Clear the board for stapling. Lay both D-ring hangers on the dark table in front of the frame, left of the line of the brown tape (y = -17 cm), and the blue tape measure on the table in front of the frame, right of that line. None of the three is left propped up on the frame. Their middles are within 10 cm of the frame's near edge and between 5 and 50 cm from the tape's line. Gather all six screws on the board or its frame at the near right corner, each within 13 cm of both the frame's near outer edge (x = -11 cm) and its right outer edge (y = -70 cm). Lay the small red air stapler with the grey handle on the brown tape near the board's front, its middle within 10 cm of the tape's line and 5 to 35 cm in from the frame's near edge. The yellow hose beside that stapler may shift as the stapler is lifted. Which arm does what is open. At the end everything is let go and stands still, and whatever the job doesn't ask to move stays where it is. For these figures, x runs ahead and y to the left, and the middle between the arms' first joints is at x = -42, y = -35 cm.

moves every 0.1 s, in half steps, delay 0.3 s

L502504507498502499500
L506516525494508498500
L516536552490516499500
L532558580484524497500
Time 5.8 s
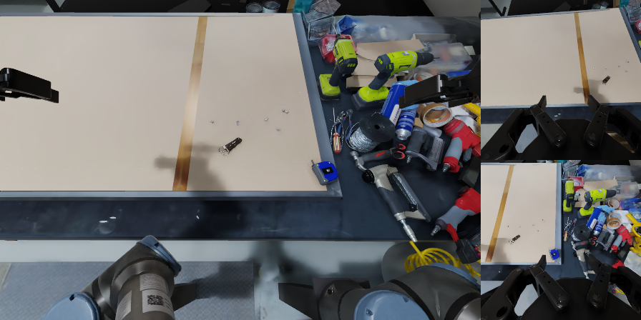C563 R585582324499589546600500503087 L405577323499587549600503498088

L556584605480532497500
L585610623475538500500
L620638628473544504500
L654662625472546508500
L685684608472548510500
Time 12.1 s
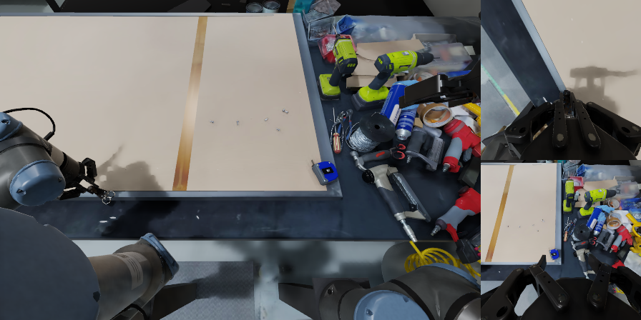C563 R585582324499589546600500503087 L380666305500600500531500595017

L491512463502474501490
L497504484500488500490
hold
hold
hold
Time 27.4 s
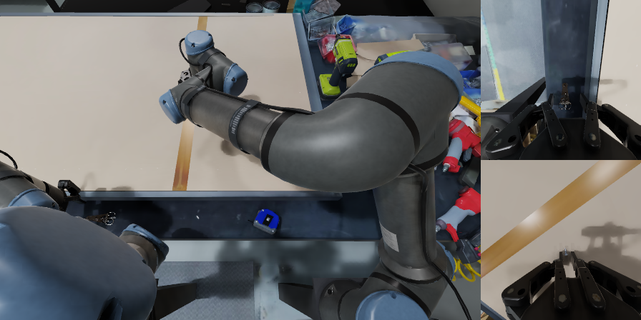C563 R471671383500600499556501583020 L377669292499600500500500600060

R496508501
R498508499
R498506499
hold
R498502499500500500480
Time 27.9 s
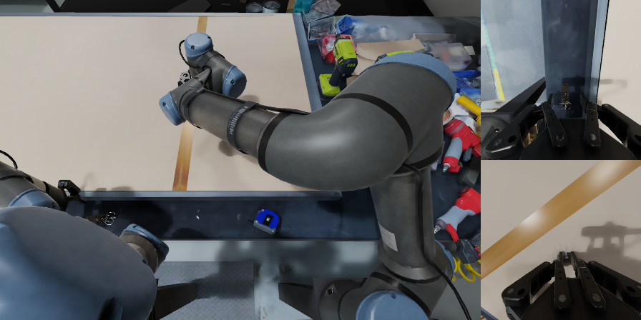C563 R471672383500600500556500583020 L377669292499600500500500600060

R498500499500500500480
R498500499500500500481
R498500499500500500493
R500488500500500500493
R500476500500500500493
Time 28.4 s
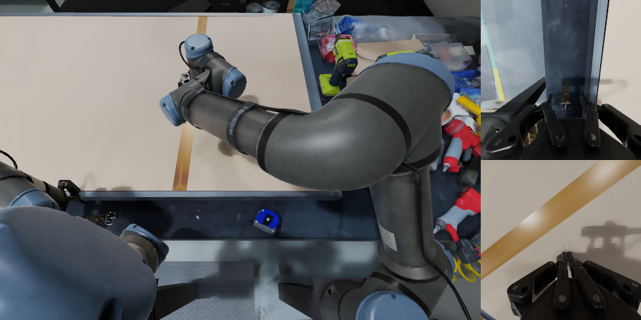C563 R471673383500600500556501583007 L377669292499600500500500600060

R500474500
R499482502
R500492500
R500494500
R500494500
R500494500
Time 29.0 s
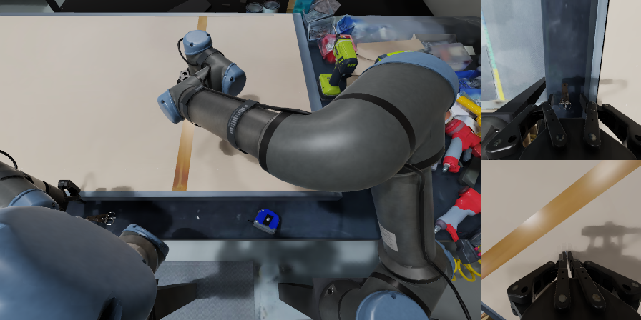C563 R470670383500600499556501583007 L377669292499600500500500600060

hold
hold
hold
hold
R507498498
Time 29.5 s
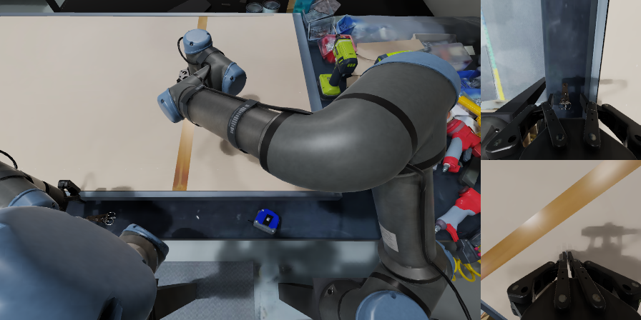C563 R470669383500600500556500583007 L377669292499600500500500600060

R528494492500504500493
R559484482500510500493
R592476471500518500493
R618472457500522500493
R639472443502526501493
R657474428502528501493
R668480413500532500493
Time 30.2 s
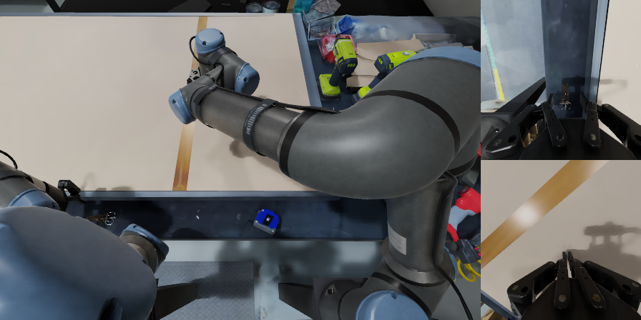C563 R485666378500600499563501578007 L377669292499600500500500600060

R675488398500532500493
R676498384500534500493
R671506373500534500493
R662516368500534500493
R647522370500530500493
